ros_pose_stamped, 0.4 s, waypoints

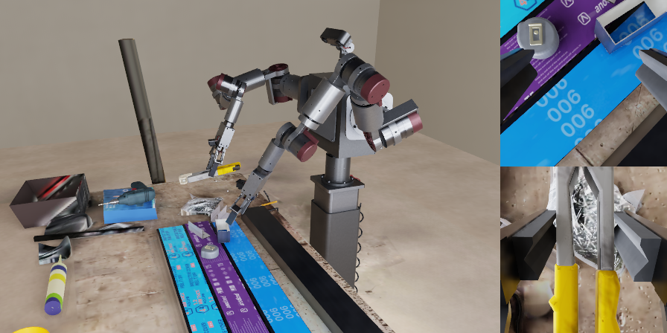R 446 -139 160, 37 -5 -93, -8 -100 2, 40. L 486 297 160, 34 -34 -88, -71 -71 0, 73. Camera 938 1678 865, -32 -88 -34, -94 34 0
right_pose: {position: {x: 0.4457, y: -0.1391, z: 0.1597}, orientation: {x: 0.981, y: -0.037, z: 0.191, w: 0.016}}
right_gripper: {position: 0.0401}
left_pose: {position: {x: 0.4864, y: 0.2972, z: 0.1603}, orientation: {x: 0.895, y: -0.370, z: 0.228, w: 0.096}}
left_gripper: {position: 0.0728}

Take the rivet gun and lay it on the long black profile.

right_pose: {position: {x: 0.4035, y: -0.0364, z: 0.1359}, orientation: {x: 0.957, y: 0.232, z: 0.171, w: -0.043}}
right_gripper: {position: 0.0000}
left_pose: {position: {x: 0.4865, y: 0.2972, z: 0.1603}, orientation: {x: 0.896, y: -0.370, z: 0.228, w: 0.096}}
left_gripper: {position: 0.0736}
